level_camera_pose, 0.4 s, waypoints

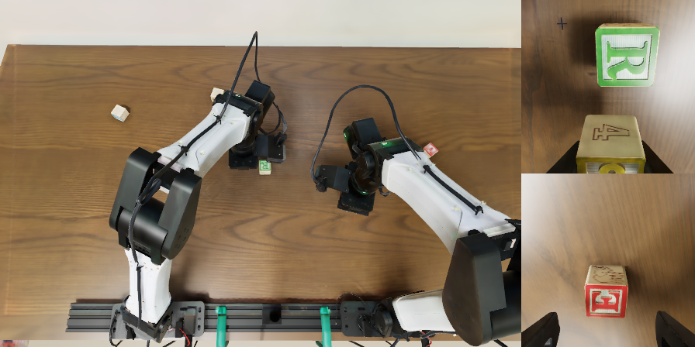R 219 730 201, 0 100 -1, 27 1 96, 60. L -35 742 300, 0 100 2, 2 2 -100, 30. Camera 790, 1 94 34, 100 -1 0
R555683300500600499527501596060 L491686325500600502502502400030

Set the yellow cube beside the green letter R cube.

R556683300501600499529501596060 L492687324499600501502501400018
